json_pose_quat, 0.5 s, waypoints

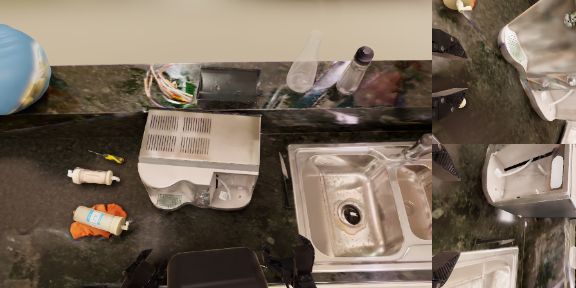R 268 -223 131, 80 13 -58, 14 -99 -1, 103. L 219 174 84, 67 -28 -69, -52 -84 -17, 48. Camera 37 -3 1291, 44 -2 -90, -2 -100 1
{"right": {"position": [0.268, -0.223, 0.131], "rotation": [0.039, -0.887, -0.061, -0.455], "gripper": 0.103}, "left": {"position": [0.219, 0.174, 0.084], "rotation": [0.032, 0.875, -0.283, 0.392], "gripper": 0.048}}

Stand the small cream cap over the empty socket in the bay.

{"left": {"position": [0.186, 0.123, 0.059], "rotation": [0.076, 0.892, -0.159, 0.416], "gripper": 0.045}}
